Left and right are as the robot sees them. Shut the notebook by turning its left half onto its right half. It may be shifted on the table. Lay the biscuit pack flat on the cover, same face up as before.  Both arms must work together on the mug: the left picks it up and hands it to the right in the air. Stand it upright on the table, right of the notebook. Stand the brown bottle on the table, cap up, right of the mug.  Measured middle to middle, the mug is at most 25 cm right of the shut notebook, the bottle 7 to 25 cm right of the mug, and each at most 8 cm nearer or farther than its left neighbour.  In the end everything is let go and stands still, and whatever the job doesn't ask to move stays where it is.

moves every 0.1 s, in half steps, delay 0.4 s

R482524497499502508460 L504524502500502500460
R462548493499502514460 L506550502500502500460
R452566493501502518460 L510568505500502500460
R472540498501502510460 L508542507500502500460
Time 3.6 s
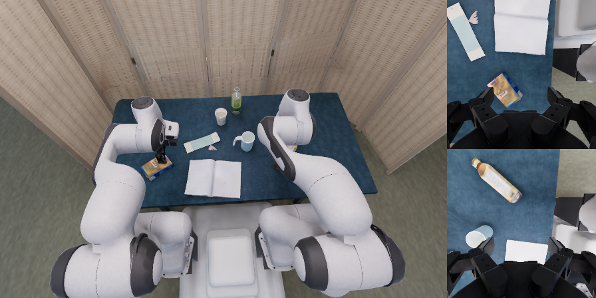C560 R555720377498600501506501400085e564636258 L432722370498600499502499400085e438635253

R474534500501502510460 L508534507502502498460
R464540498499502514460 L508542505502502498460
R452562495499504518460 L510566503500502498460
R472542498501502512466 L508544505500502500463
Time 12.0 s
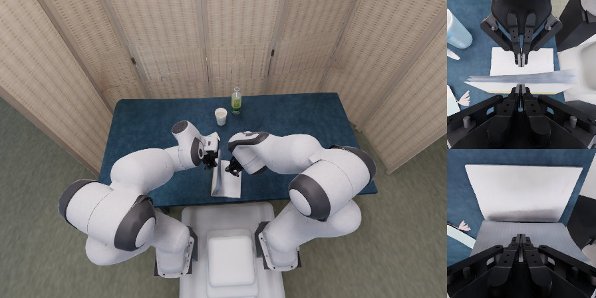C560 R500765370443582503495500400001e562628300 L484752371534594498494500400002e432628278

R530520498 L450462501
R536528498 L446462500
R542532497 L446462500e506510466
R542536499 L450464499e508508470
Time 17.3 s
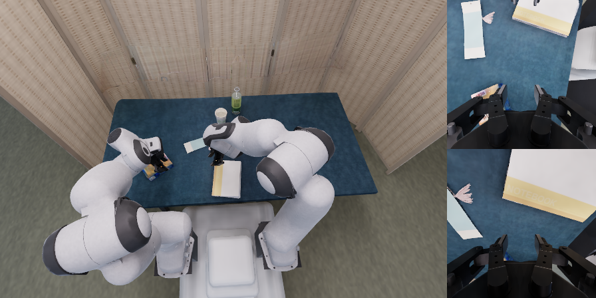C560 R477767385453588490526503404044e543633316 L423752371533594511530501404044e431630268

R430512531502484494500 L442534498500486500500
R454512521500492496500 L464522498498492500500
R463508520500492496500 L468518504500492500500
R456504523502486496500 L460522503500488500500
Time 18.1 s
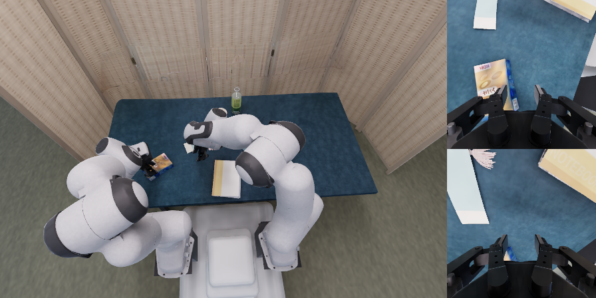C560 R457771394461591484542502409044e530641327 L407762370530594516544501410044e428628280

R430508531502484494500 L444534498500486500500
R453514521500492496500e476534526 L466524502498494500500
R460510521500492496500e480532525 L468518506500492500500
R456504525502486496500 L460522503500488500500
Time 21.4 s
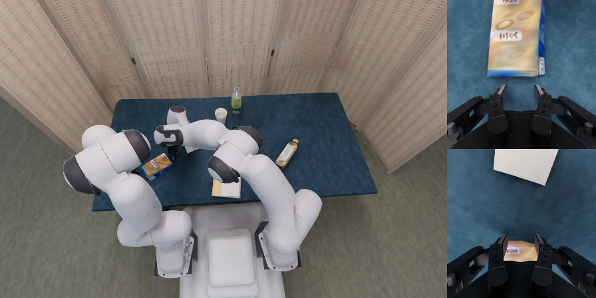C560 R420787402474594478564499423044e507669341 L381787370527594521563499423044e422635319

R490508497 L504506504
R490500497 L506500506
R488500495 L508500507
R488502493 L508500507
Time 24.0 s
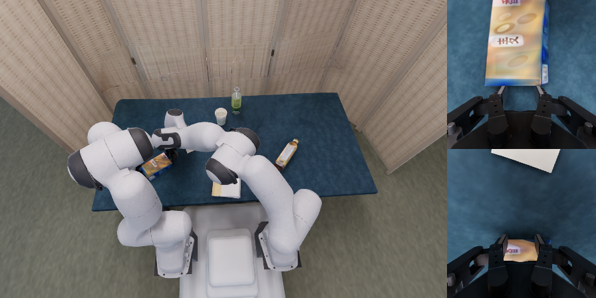C560 R418787401474594479564500423044e507668339 L384787373526594521564500423044e423635318

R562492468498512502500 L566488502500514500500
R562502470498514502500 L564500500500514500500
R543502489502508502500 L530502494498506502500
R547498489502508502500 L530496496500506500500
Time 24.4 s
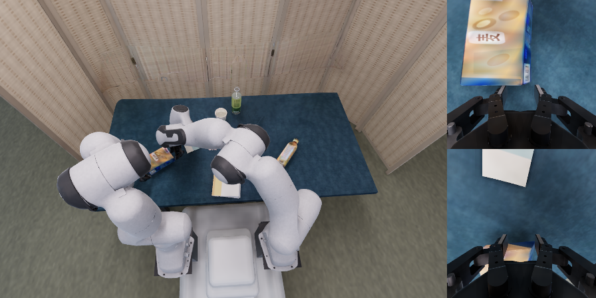C560 R429778398473594480559500420044e513658335 L395778372527594521560500420044e425630306

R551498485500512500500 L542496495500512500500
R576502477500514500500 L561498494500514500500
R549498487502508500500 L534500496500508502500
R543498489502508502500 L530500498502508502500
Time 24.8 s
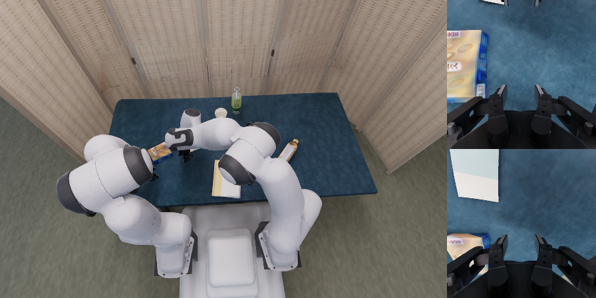C560 R438778394471594481554500416044e518651332 L404778372529594518554500416044e427629302

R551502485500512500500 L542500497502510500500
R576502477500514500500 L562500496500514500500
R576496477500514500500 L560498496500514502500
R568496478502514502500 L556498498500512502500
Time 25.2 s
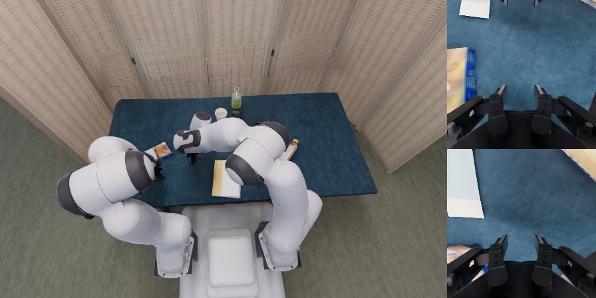C560 R449778391470594484547500412044e523645328 L413778371530594516547500412044e428629300

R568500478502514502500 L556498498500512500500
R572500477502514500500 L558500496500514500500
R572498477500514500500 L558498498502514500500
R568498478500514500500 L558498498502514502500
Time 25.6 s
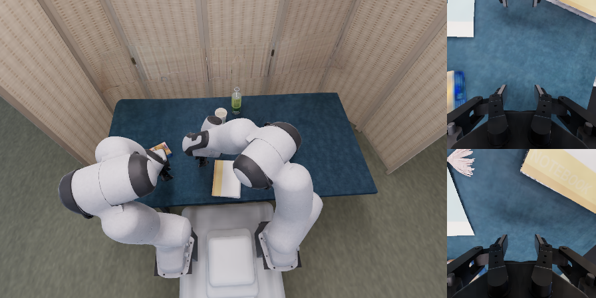C560 R464778386469594487536499407044e530640324 L427778371532594512536500407044e430629299

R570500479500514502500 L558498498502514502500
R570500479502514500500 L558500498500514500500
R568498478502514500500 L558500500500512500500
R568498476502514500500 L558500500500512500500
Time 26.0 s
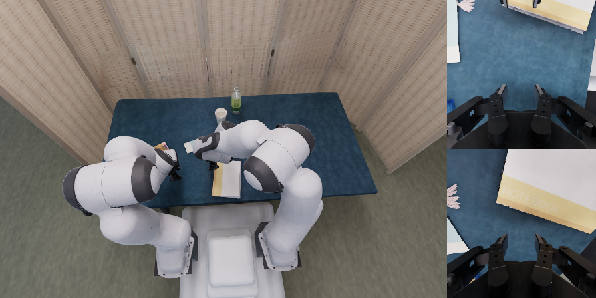C560 R478778381467594491526499403044e537635320 L439778371533594509526500403044e433628298

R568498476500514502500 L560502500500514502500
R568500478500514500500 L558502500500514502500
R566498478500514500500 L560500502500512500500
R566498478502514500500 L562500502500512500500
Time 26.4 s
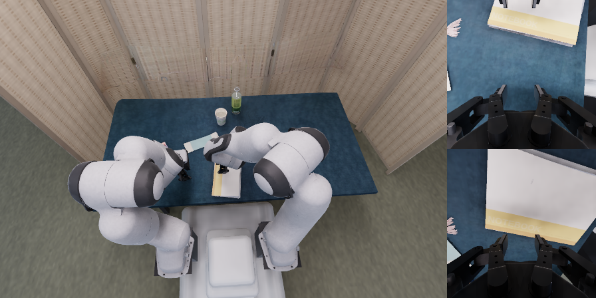C560 R490778378467594494517500401044e543633316 L450778370534594506517500401044e435628299

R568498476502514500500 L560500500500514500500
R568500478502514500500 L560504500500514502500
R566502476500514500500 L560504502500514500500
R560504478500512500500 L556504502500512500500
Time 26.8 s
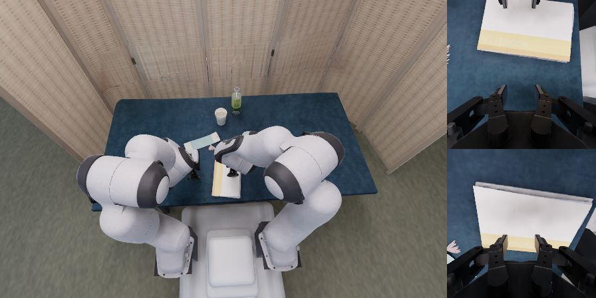C560 R504778373466594497506499400044e549630311 L464778370534594502506500400044e438629301

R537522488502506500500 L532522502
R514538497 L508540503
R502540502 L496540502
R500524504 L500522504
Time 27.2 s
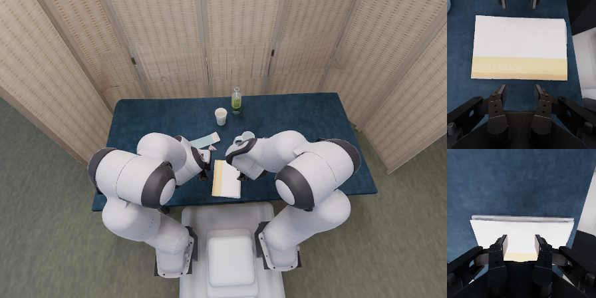C560 R519779368466594501494499400044e554629307 L478779370534594497494500400044e443630305

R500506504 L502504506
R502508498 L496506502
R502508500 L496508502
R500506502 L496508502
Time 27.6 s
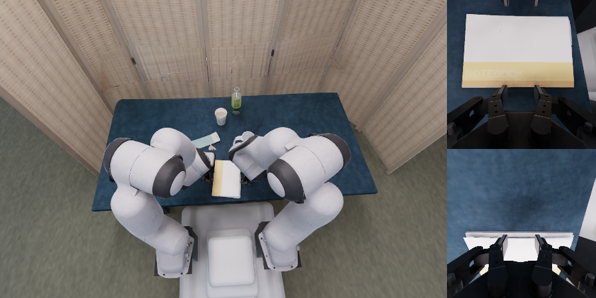C560 R520785368466594502494500400044e551630312 L480785370534594497494499400044e448632311

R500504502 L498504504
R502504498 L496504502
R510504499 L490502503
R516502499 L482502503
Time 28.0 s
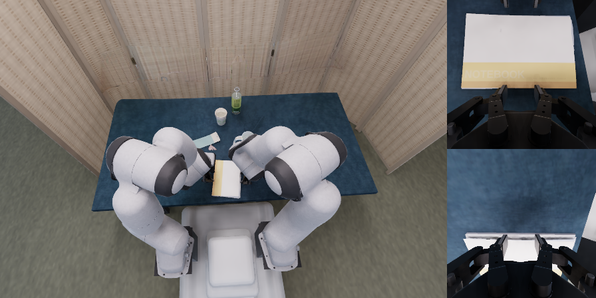C560 R520786367466594503493500400044e549631313 L480786370534594497494499400044e448632312

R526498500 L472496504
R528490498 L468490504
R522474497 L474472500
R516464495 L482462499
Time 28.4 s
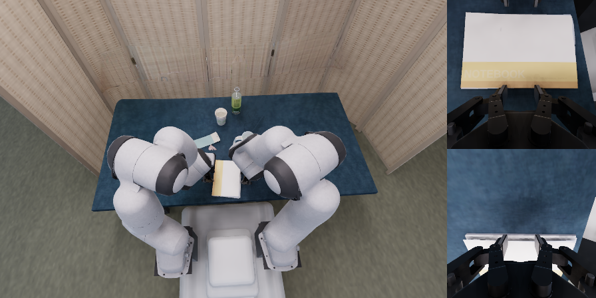C560 R521786367466594503493501400044e549631313 L479787370534594497494499400044e448633313

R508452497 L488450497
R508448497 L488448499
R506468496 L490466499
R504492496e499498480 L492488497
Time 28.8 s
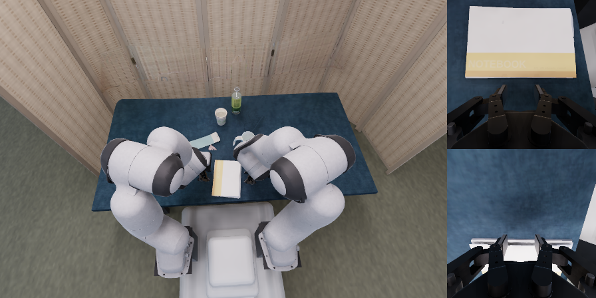C560 R526782367466594503494501400044e556629308 L474783371534594498494500400044e445631309

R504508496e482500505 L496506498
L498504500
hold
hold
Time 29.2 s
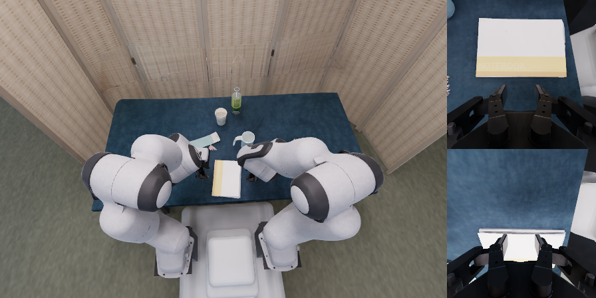C560 R527775367466594503493501400044e564628298 L474775371535594498494500400044e440629300

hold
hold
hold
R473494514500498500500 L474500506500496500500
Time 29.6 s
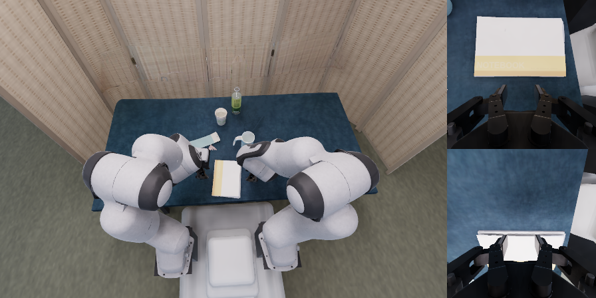C560 R527776367466594503493500400044e562628298 L473776370534594497494500400044e440629301

R446488526500494500500 L451500511500492500500
R429488537498492500500 L435500514500490500500
R460498521 L464498506
R466496522498494500500 L468496506500494500500
R452490523500492500500 L457498507500492500500
R429486535500490500500 L435498512500488500500
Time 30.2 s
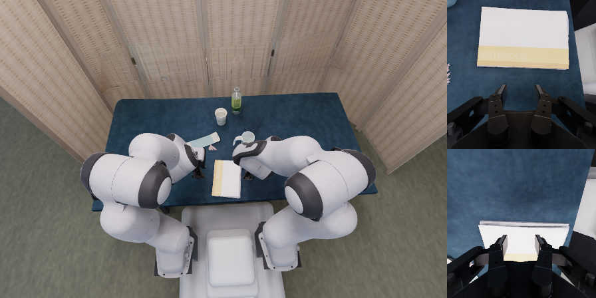C560 R518774371466594501498501400044e560628300 L465777372534594500499500400044e439629301

R456498523 L460498505500494500500
R464500522498496498500 L468498506500496500500
R454494525500492500500 L459500509500492500500
R429490535500490500500 L437500514500488500500
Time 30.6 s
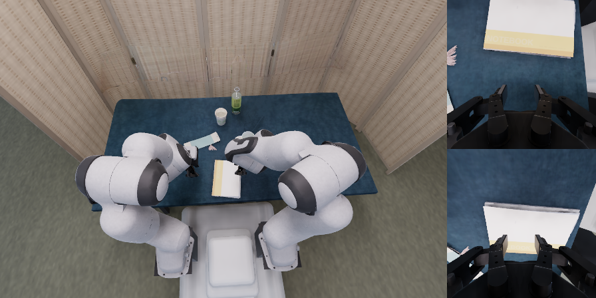C560 R508771376465594499503501400044e556628304 L456776374534594502506500400044e437629301

R454498523 L459500509
R464502522498496498500 L467500508498496500500
R454498527500492500500 L457500511498492500500
R431496540500488500500 L435502514500488500500
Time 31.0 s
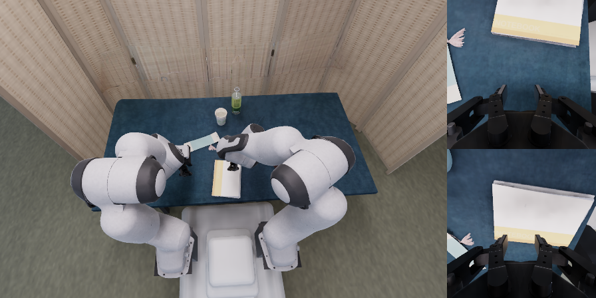C560 R500770380466594498508501400044e552629308 L448776376534594504511501401044e435629301

R456502525498494500500 L459500507
R464506522498494498500 L468500506500496500500
R454502527500490500500 L459500511498492500500
R429504539500488500500 L437500514498488500500
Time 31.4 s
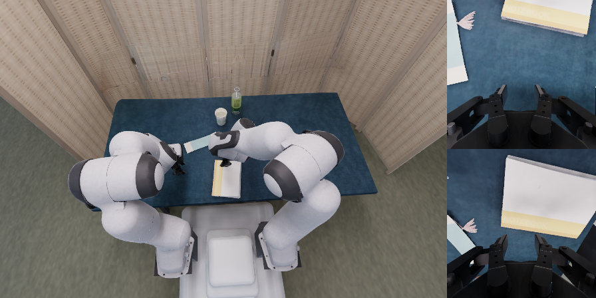C560 R490769385466594496514501401044e548631313 L439776378533594506517500401044e433629302

R454508527 L459502507498494500500
R464508526500494498500 L465500508500496500500
R456504527500490500500 L457502511500492500500
R431508540498488500500 L437500514500488500500
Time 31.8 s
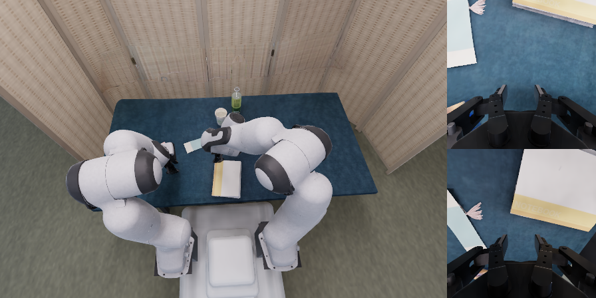C560 R480769391466594493520501402044e543633319 L430776380533594508523501403044e432629303

R456512527498494500500 L461500507498494498500
R462510526500494498500 L467500508498494498500
R454504527500490500500 L457502511500492500500
R431508540500488500500 L437502514500488500500
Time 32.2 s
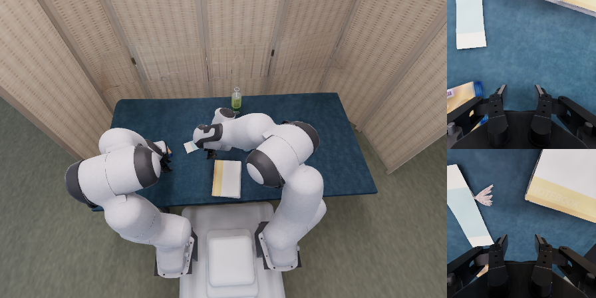C560 R468770398467594491528500404044e537638325 L419777382532594511530501405044e430630306

R456512527498492500500 L463500508500494498500
R464510524500492498500 L467500510500494498500
R454506527500490500500 L455500511500492500500
R431510542500488500500 L435502512500490500500
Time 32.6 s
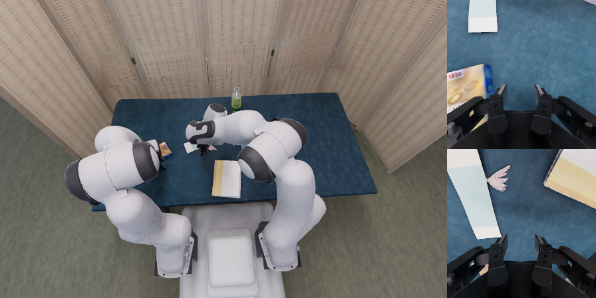C560 R459772403467594489534500406044e531643331 L410777384531594513537500407044e429631309

R456514527498494500500 L461500507
R462508526498494498500 L467500508498494500500
R454504527500490498500 L459500511498490500500
R431508540500486500500 L437502514500488500500
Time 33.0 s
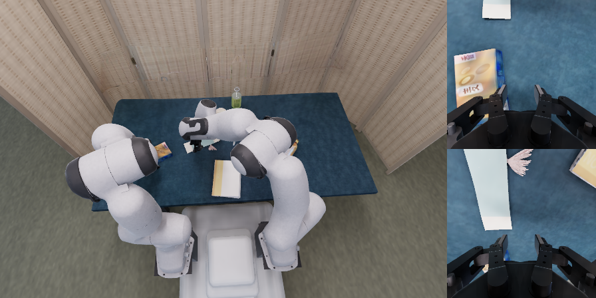C560 R451773408468594487540501408044e527648336 L402777386531594515541501409044e428632312

R456514527500492500500e482542531 L459502507500494498500
R462510526498494500500 L465500508500494498500
R454504529500492500500 L459500511500492500500
R435510536500490500500 L443500512500490500500
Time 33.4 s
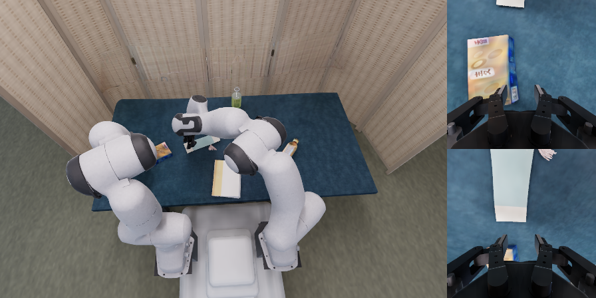C560 R441774414470594484546500411044e522655341 L393777388529594516547500412044e426633315

R454514523500492498500 L461502507498494498500
R471518508 L482510507
R476516498 L490518505500498500500
R472524494500498500500 L488522503
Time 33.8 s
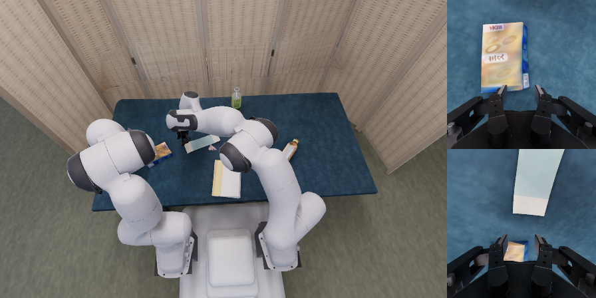C560 R432775420470594483552501415044e518663347 L384777389528594518552501415044e424635319

R476522494 L488518501
R482514501 L490510503500498498500
R486510501 L492508503
R484514497 L494510504
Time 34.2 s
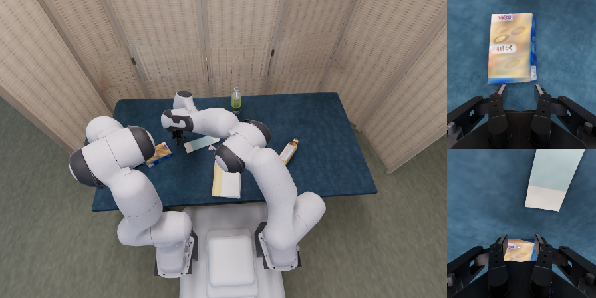C560 R425779421471594481555500416044e514671349 L379780390528594518554500416044e423637324

R486514497500498498500 L496510504
R486512499 L496510502500498500500
R488510499 L494508502
R492508499 L496504502
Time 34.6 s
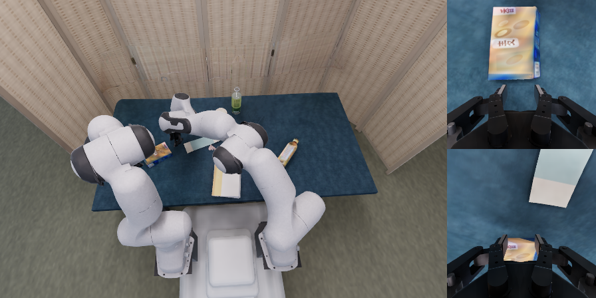C560 R422781421471594481555500417044e512674350 L378781391528594519555500417044e422638326

R496506500
hold
hold
hold
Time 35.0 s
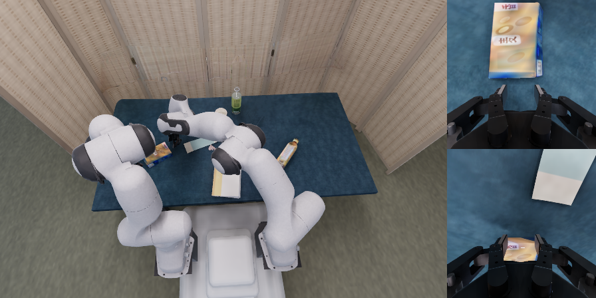C560 R420783420472594481556500417044e511677350 L377783391528594519556500417044e422639328

hold
hold
hold
hold
